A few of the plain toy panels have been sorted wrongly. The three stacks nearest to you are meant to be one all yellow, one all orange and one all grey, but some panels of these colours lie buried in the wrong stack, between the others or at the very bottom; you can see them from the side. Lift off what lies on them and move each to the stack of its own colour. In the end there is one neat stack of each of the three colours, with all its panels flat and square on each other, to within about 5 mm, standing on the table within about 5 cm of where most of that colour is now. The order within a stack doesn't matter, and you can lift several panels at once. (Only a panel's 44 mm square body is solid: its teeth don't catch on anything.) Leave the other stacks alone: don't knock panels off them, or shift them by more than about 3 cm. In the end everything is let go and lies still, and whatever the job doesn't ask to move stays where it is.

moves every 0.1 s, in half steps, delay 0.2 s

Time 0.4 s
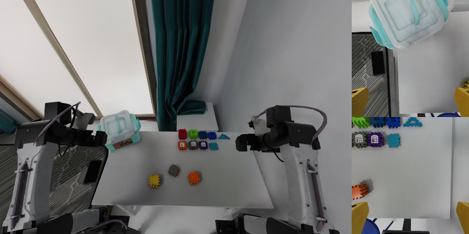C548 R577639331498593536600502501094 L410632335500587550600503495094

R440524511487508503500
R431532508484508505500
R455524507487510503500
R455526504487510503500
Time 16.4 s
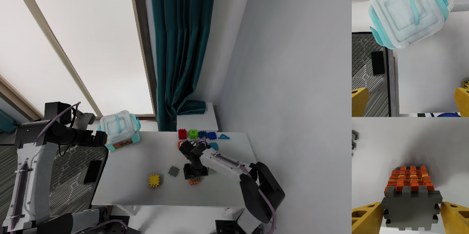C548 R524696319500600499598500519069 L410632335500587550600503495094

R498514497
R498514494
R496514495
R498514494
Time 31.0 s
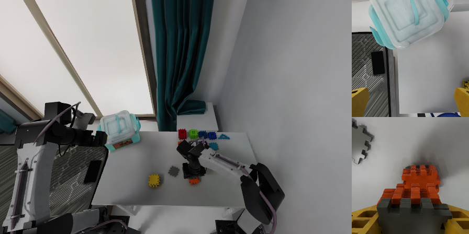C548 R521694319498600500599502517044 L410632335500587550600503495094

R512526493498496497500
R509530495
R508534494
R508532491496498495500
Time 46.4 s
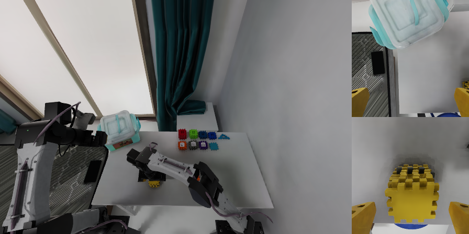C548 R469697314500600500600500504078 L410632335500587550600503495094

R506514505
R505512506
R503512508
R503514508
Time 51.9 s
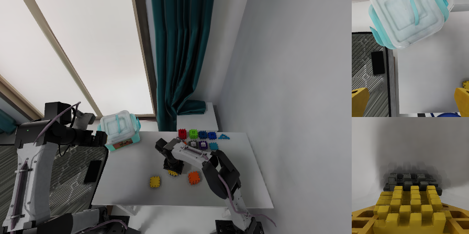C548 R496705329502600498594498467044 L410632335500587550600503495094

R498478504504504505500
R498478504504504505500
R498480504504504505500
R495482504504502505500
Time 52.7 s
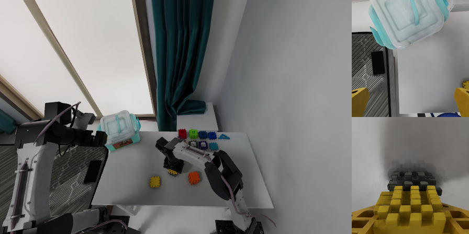C548 R496702330500600500594500465044 L410632335500587550600503495094

hold
R500506500
R500510503500502500500
R501514502
R503516500
R504516499
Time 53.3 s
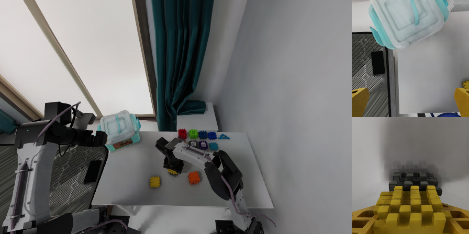C548 R496703330499600501594501465044 L410632335500587550600503495094

R504512499
R503510500
R503510500
R503508500
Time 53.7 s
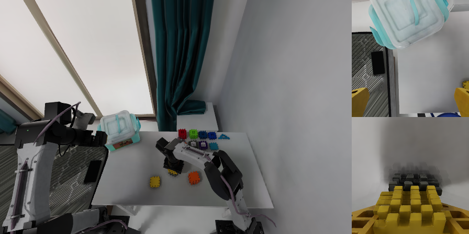C548 R496704330499600501593502464044 L410632335500587550600503495094

R503508500
R502508499
R502508499
R502508499
R502508499
R502508499
R502508499
R502508499
R500506500
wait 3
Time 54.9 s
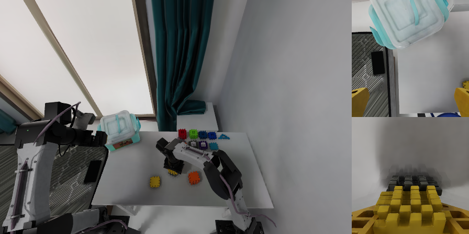C548 R496705330499600500593501464044 L410632335500587550600503495094

hold
R500498500500500500536
R500500500500500500536
R502494499500500500519
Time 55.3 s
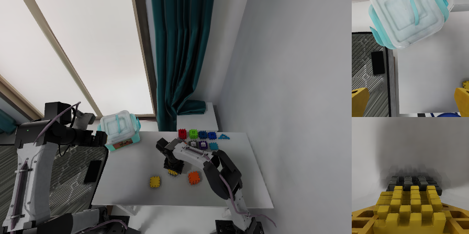C548 R496705330500600500593500464052 L410632335500587550600503495094

R503490498
R503490498
R502492499
R502492499
R502490499
R502492499
R500492500
R500492500
R500492500
R500492500
R500492500
R500492500
R500492500
R500494500
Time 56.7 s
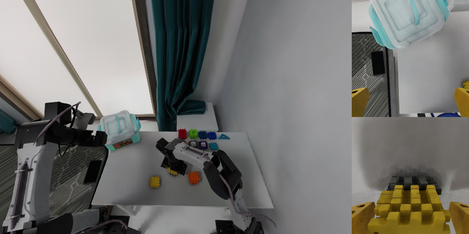C548 R496705330499600500593501464078 L410632335500587550600503495094

hold
hold
hold
hold
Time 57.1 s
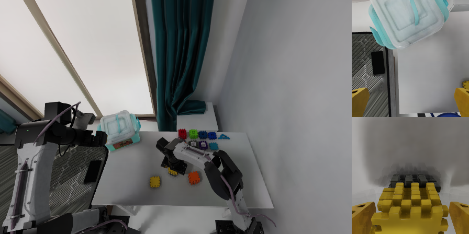C548 R496704330499600501593501464078 L410632335500587550600503495094

R500500500500500500461
R500500500500500500461
R500500500500500500481
hold
hold
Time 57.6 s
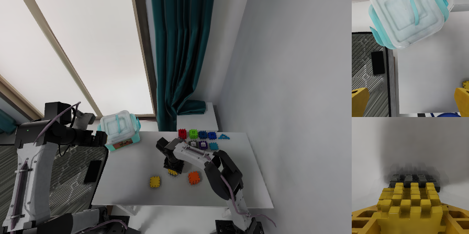C548 R496704330499600501593501464044 L410632335500587550600503495094

hold
R495486504504500505506
R491470507508500507500
R483458501508492507500
R475454494504486505500
R454454480501476502500
R428452472502468503500
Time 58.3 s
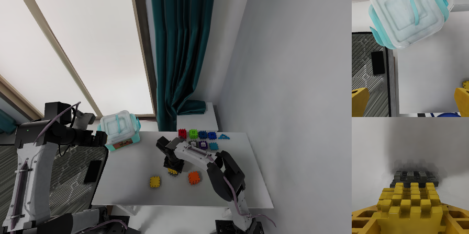C548 R496700330498600502593503464044 L410632335500587550600503495094

R432468474504472505500
R430498468501472502500
R432520462498472497500
R424526458496470495500
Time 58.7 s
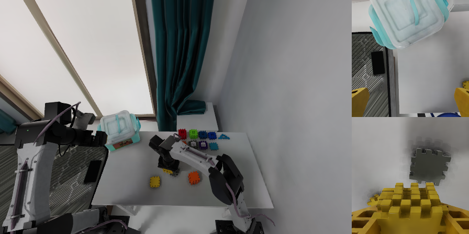C548 R489691326495600503597505475044 L410632335500587550600503495094

R424534455496470495500
R432538462498472497500
R443540469498474497500
R459536476498480497500
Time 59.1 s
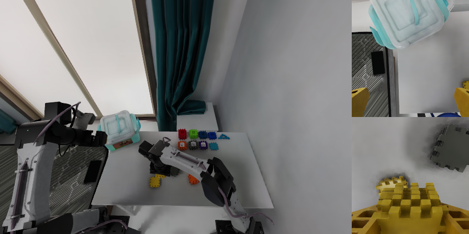C548 R479692320496600502599504488044 L410632335500587550600503495094

R465536481498482497500
R469536483498482497500
R469538483498482497500
R471538482498482497500
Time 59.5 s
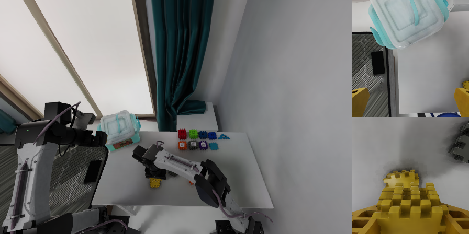C548 R474694317497600502600503496044 L410632335500587550600503495094

R473532485498484497500
R477532490498488497500
R479534493499490498500
R484540492499492498500
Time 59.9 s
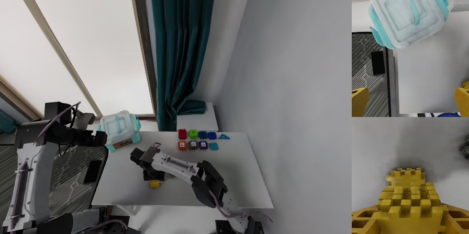C548 R472697316498600501600502501044 L410632335500587550600503495094

R487540490498492497500
R489540489496492495500
R493540488496492495500
R493540488496494495500
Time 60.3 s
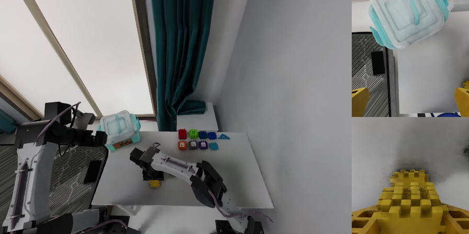C548 R471697316497600501600503501044 L410632335500587550600503495094

R493538488496494495500
R493536488496494495500
R496532488496494495500
R497520492
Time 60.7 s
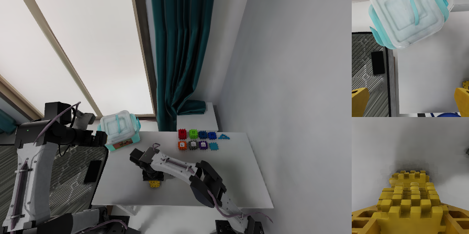C548 R471699316497600501600503502044 L410632335500587550600503495094

R498508497
hold
hold
hold
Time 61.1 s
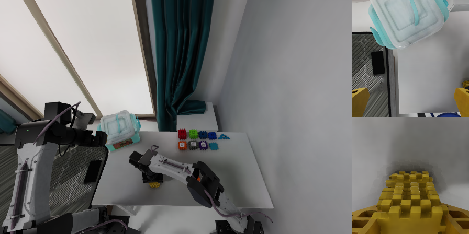C548 R470702314499600500600501504044 L410632335500587550600503495094

R500504503
R501508507
R502506506
R505510506
R506512505
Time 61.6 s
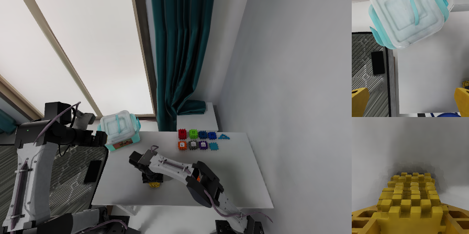C548 R470703315499600500600501505044 L410632335500587550600503495094

R506512505
R508508504
R506504505
R506502505
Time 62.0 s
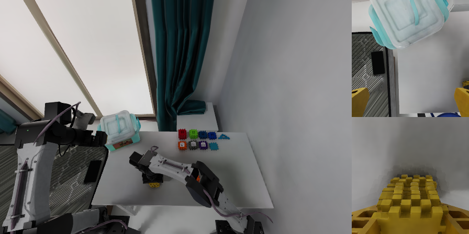C548 R470704315499600500600501505044 L410632335500587550600503495094

R505502504
R505502504
R505502504
hold
hold
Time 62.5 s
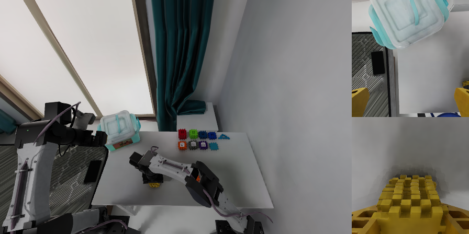C548 R470704315499600500600501505044 L410632335500587550600503495094

hold
hold
hold
hold
hold
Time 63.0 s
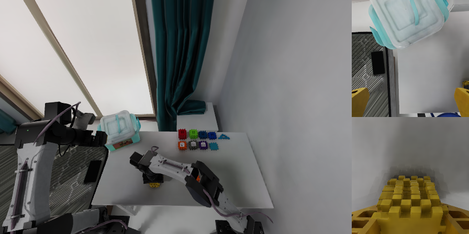C548 R470705315499600500600501505044 L410632335500587550600503495094

hold
R500498500500500500536
R500500500500500500536
R500500500500500500519
hold
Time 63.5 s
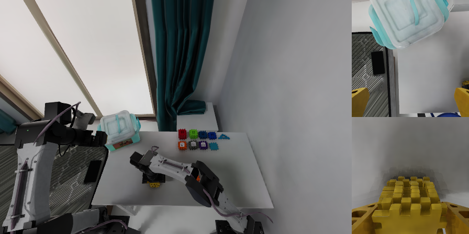C548 R470705315499600500600501505069 L410632335500587550600503495094

R500490500
R497480500
R497470500
R492460503
R490458503
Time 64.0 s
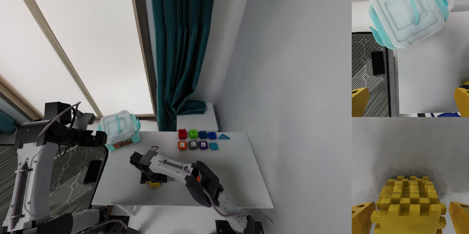C548 R471704315500600500600500505078 L410632335500587550600503495094

R490456503
R492456503
R491454505
R495442506504498505500
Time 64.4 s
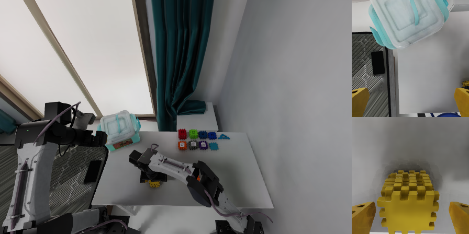C548 R471700315501600499600499505078 L410632335500587550600503495094

R499432508504498505500
R511418517502498506500
R520406525503500508500
R531402534505500509500
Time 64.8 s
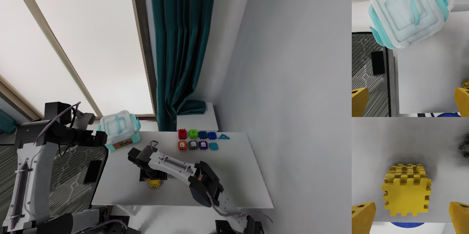C548 R472694315502600498600498505078 L410632335500587550600503495094

R535396536506498511500
R533400533507498512500
R526408528508496514500
R514430515509496511500
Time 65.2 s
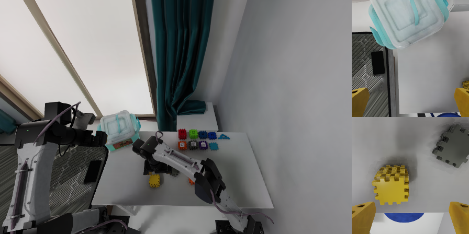C548 R478685320504600497600496504078 L410632335500587550600503495094

R504448505507496509500
R497458500506496508500
R499460498506498508500
R499460498506498508500
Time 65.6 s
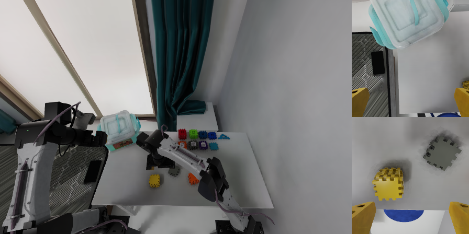C548 R481680323502600498600498505078 L410632335500587550600503495094

R499460498506498508500
R498464497505498506500
R497474500504498505500
R497490500
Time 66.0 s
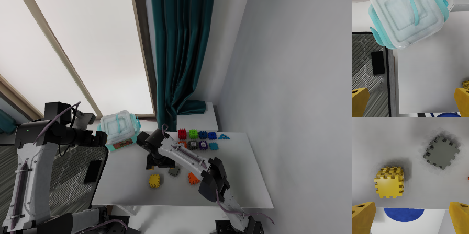C548 R481677323500600499600500505078 L410632335500587550600503495094

R500500500
hold
hold
hold
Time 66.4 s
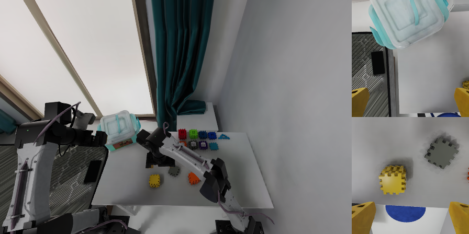C548 R481675323498600500600502505078 L410632335500587550600503495094

hold
hold
R500504500
R500504500
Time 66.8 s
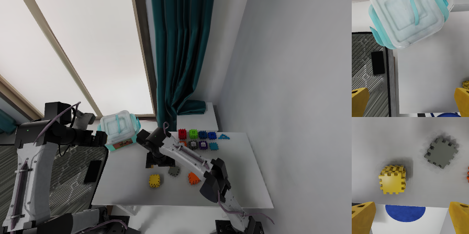C548 R481674323498600500600502506078 L410632335500587550600503495094

R500504500
R500504500
R500504500
R500504500
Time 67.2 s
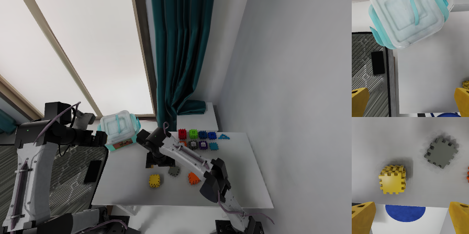C548 R481674323498600500600502506078 L410632335500587550600503495094

R500504500
R500504500
R500504500
R500504500
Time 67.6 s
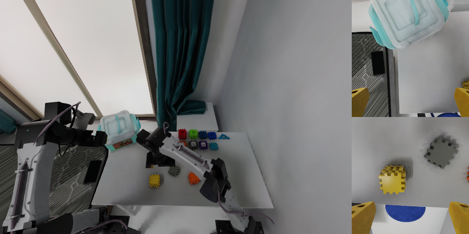C548 R481674323498600500600502506078 L410632335500587550600503495094

R500504500
hold
R500504500
R500504500
done
